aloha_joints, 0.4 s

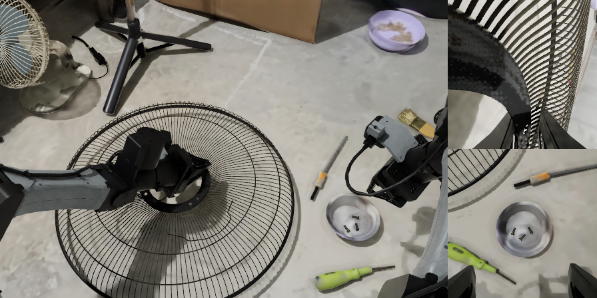R joints -6 123 138 -94 -21 -68, 434 -299 228, 21 33 -92, 89 -46 4, 69. L joints -26 108 58 18 12 -83, 441 56 93, 66 -55 -52, 39 -34 85, 19. Camera -26 -137 879, 55 17 -82, 29 -96 0
[-0.452, 1.882, 1.013, 0.310, 0.206, -1.441, 0.20, -0.111, 2.148, 2.403, -1.636, -0.361, -1.180, 0.70]

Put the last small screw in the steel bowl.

[-0.452, 1.882, 1.013, 0.311, 0.206, -1.441, 0.00, -0.111, 2.161, 2.431, -1.655, -0.360, -1.180, 0.71]
